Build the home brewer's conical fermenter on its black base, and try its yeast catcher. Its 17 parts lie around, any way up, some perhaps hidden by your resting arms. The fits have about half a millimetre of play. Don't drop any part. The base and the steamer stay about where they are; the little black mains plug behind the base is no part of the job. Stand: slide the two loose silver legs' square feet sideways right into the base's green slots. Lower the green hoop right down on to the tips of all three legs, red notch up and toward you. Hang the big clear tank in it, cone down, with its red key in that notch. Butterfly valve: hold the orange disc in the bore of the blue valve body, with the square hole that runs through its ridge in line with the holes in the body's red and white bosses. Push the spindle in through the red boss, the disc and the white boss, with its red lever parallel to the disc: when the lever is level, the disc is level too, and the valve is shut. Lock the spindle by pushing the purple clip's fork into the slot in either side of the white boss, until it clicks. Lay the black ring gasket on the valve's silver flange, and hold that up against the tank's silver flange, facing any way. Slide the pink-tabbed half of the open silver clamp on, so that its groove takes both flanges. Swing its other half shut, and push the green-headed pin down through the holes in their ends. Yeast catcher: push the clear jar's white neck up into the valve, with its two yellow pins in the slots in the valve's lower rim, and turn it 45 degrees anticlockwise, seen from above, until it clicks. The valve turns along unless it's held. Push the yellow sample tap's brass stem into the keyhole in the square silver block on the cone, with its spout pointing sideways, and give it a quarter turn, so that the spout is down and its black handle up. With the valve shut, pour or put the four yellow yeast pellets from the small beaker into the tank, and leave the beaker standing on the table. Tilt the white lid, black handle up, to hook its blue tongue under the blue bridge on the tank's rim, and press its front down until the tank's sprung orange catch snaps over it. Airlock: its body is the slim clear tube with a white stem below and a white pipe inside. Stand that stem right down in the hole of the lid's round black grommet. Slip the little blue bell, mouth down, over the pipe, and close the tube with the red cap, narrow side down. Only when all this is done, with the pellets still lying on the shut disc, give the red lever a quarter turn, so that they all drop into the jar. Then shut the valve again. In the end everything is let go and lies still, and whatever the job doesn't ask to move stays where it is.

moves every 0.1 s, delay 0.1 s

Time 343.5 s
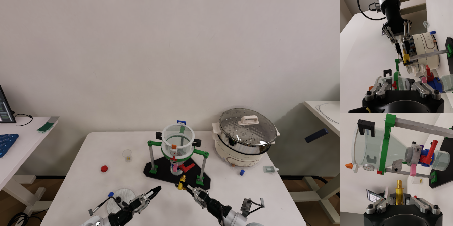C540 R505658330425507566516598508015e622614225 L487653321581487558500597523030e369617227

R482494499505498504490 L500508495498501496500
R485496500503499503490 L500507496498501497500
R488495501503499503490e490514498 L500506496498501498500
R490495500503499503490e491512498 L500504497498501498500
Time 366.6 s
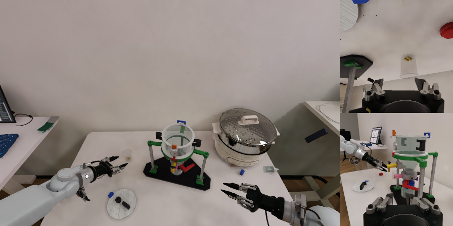C540 R547658324417526550552500586028e634579224 L432689376550550570419500558070e366604252

L497510515500504501500
L497509516501503500500
L495508513
L496507510500501500500
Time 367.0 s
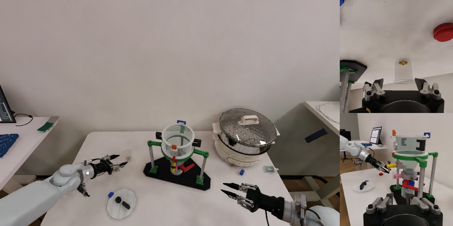C540 R547658324417526550552500586028e634579224 L431694381553550568421500562070e369607257

L498504509500502500500
L497503509
L497503508501501500500
L498504507501502500500
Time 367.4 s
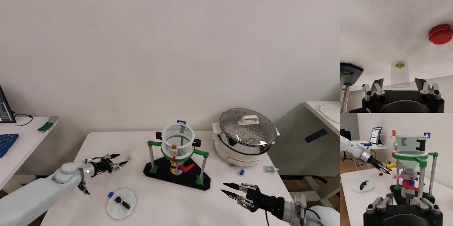C540 R547658324417526550552500586028e634579224 L431696383555550567423500564070e371609259

L498503507
L498501506
L499499503
L500498501
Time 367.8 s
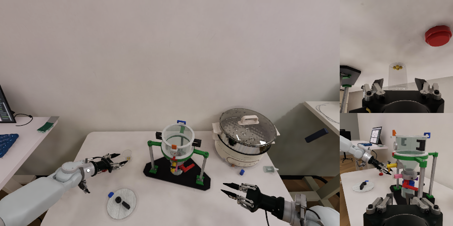C540 R547658324417526550552500586028e634579224 L430697385556550566424500564070e373610261

L500498501
L500498501
L500498501
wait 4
L506504506
L510507510499500501500
L512508511
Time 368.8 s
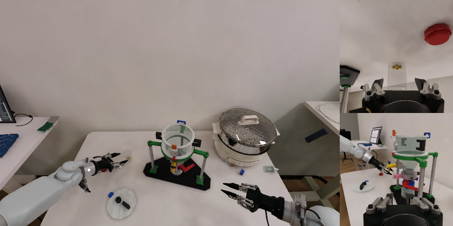C540 R547658324417526550552500586028e634579224 L433698387556550566424499565070e374611263

L508506509
L504507507
L504506506
L503505506
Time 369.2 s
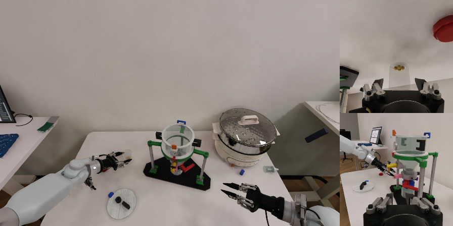C540 R547658324417526550552500586028e634579224 L435700390555551566424499565070e378613266

L504504506
L504505505
L504504504
L502503502
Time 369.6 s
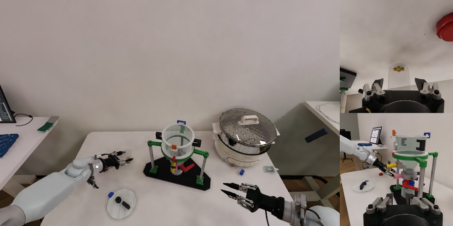C540 R547658324417526550552500586028e634579224 L437701392555551566424499565070e380614268

L501501501
hold
hold
hold
L501501500500500500460
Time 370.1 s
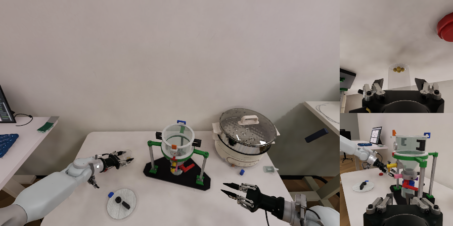C540 R547658324417526550552500586028e634579224 L437701392555551566424499565070e380615268

L500501500500500500460
L500501500500500500460
L500500500500500500460
L500500500500500500460
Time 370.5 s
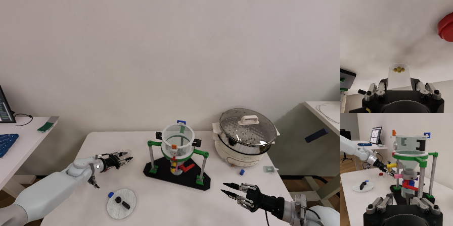C540 R547658324417526550552500586028e634579224 L437702392555551566424499565049e380614268

L500500500500500500460
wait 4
L500484500
L500467500
L504449499499497499490
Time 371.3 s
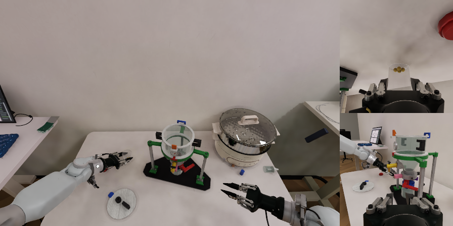C540 R547658324417526550552500586028e634579224 L436697391555552565424499565049e377612266

L510442495498494498490
L519440490497493497490
L522441488496492497490
L525443487496493497490
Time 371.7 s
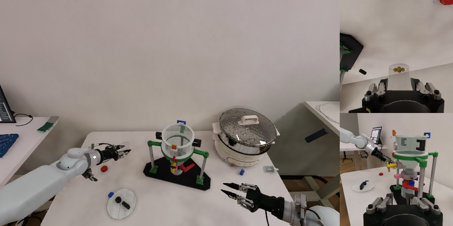C540 R547658324417526550552500586028e634579224 L439676388547555569416505554049e369604261

L526443487497493497490
L526443488497492498490
L528443488497492498490
L531444489497493498490
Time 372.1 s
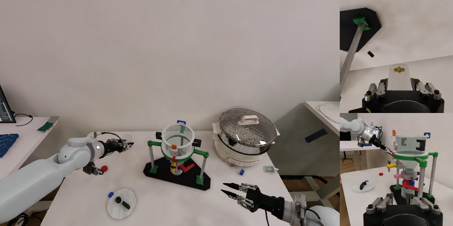C540 R547658324417526550552500586028e634579224 L448656383540559570410510542049e367600259

L531446489497493498490
L534447489497493497490
L536448489497492498490
L537449489497492498490e515494533
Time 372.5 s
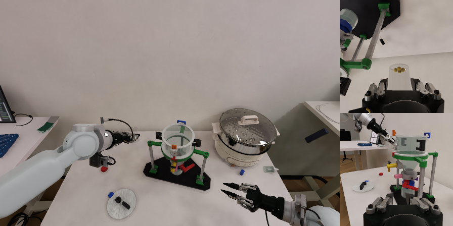C540 R547658324417526550552500586028e634579224 L458638379531564570405515529049e370601266

L539449489497493497490e517487538
L537453490497492499490
L542457489497492498490
L540466489497492498490
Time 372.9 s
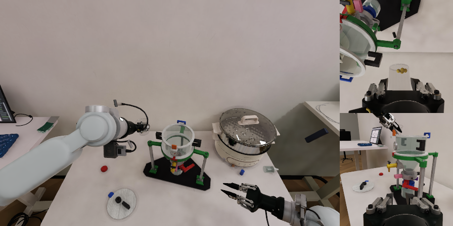C540 R547658324417526550552500586028e634579224 L474621374524567570403519515049e380598281

L535475490497493498490e526476537
L533480490497493498490e523469534
L529483491497491500490
L534487489495491499490
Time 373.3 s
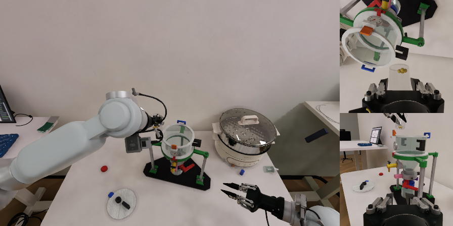C540 R547658324417526550552500586028e634579224 L486612369517570569402522502049e391588295

L535490488495492499490e523432530
L529491492497490500490
L531498491496490500490
L529503490495491500490e535449516
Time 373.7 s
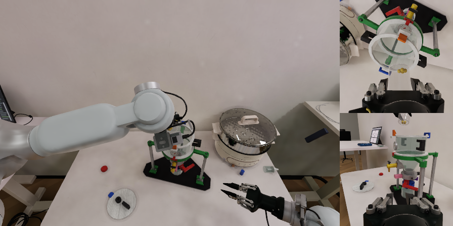C540 R547658324417526550552500586028e634579224 L501611363511576564404524487049e403569305

L517500495498494500490e522461508
L512500498499494500490
L512504495498494500490
L515505493497495499490e520481505
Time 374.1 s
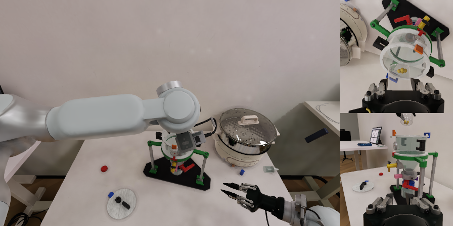C540 R547658324417526550552500586028e634579224 L508612360506578562406524478049e413557309

L511503496498496499490e516478502
L508500500499497500490
L507502498499497500490
L506502498499497500490e511481499
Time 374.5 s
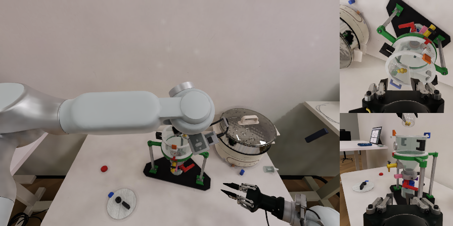C540 R547658324417526550552500586028e634579224 L512614359503580560407525473049e419551310

L506502497499498500490e510475498
L504499500500497500490
L505501499
L503501499e506488498
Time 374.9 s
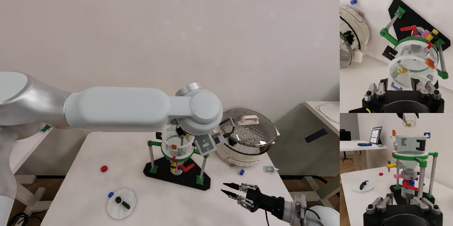C540 R547658324417526550552500586028e634579224 L515614358502580559408525470049e422545310

Le503488497
L498498502
hold
hold
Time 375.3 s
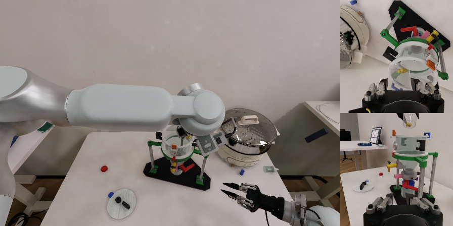C540 R547658324417526550552500586028e634579224 L515615358502581559408524469049e422544309

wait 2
L501501498494500494490
L502501497488500489490
L500499501486499486490e472505494
L501499500487500485490e474502492
L498498503488499486490
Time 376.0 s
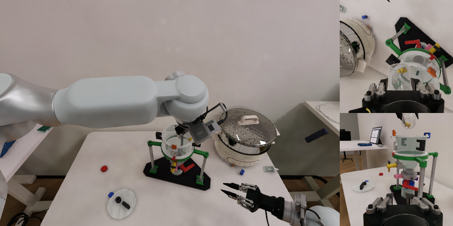C540 R547658324417526550552500586028e634579224 L516615356517589543413534465049e414548308

L499500502487499486490
L501501501487500486490
L500501502487499486490e481515494
L499502502486499486490e483514494
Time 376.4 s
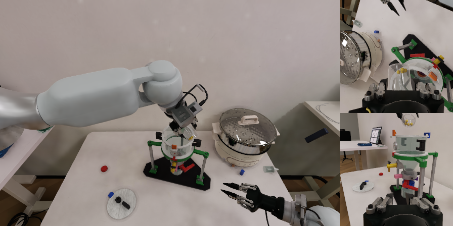C540 R547658324417526550552500586028e634579224 L516615355537590523422544456049e404555305

L497503504487499486490
L497504504487499486490
L498505503486499486490
L498504504486499486490
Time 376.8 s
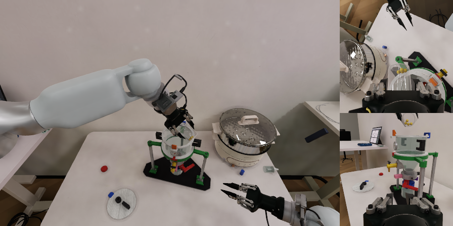C540 R547658324417526550552500586028e634579224 L516616355552585508429548448049e400561304

L497504505487499486490
L497504505488499487490
L497504505488499488490
L497504504489499489490
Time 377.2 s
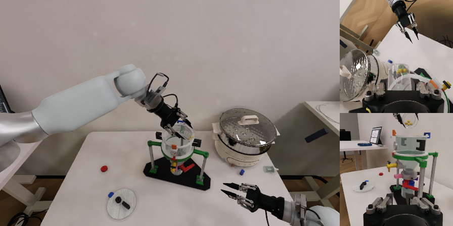C540 R547658324417526550552500586028e634579224 L516617356567574493438550439049e397569303

L496503505490499490490
L496503504491499491490
L497503504491499491490
L498503503490500491490
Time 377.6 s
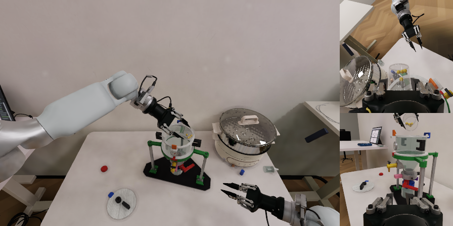C540 R547658324417526550552500586028e634579224 L514618357576563485446549432049e397576302

L497503504490500490490
L497502505491499490490
L496503504491499491490e503508500
L497503503491500491490e505507501
